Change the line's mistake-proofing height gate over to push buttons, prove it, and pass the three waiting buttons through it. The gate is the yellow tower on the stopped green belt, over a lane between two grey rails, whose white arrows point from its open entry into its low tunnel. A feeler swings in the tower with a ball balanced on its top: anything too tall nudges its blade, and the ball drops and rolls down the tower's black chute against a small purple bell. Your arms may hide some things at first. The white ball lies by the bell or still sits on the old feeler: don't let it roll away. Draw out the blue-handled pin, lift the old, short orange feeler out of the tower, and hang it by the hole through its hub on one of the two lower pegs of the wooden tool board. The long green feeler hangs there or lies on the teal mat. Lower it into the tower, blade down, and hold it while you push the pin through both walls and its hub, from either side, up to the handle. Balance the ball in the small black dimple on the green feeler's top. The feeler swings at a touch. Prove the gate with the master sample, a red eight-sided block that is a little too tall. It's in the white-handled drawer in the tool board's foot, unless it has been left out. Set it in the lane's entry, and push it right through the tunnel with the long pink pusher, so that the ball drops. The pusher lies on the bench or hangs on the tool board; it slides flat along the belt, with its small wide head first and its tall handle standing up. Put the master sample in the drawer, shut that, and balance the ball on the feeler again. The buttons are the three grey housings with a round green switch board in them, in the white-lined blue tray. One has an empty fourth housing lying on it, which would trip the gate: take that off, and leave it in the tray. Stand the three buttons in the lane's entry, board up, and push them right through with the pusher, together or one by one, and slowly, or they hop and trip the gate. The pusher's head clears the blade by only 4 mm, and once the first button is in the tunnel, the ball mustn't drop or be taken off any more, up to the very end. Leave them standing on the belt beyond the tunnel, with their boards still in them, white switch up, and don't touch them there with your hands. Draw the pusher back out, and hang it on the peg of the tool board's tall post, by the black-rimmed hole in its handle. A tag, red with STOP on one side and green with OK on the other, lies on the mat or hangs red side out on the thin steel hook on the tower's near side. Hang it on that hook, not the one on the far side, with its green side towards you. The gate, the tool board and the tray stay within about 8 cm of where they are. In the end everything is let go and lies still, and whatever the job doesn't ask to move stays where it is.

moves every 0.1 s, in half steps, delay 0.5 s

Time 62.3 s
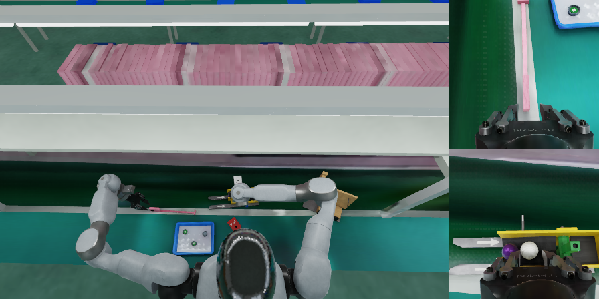C555 R512820391498593538600500506032e599722347 L383829379541591497491500400033e371732298

R500500500500500500495
R500500500500500500495
R500500500500500500495
R500500500500500500505
hold
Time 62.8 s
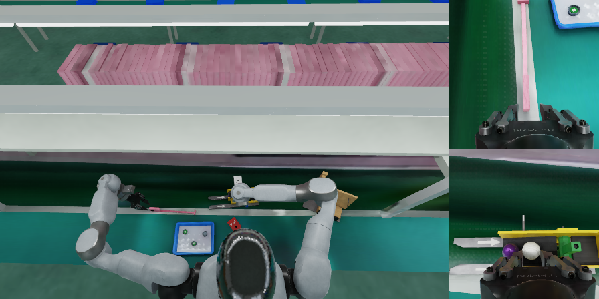C555 R512820391498593538600500506027e599722347 L383829379541591497491500400033e371732298

hold
R502480500
R502460502
R502434504
R502420506
R508426507
R514438507
R528464504e533492482
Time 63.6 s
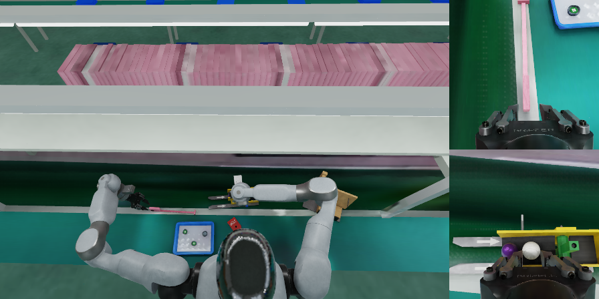C555 R513817391499593537600499506027e600720347 L383829379541591497491500400033e371732298

R530482504e535500482
R530496502
R518496501
R516498503
R516498503
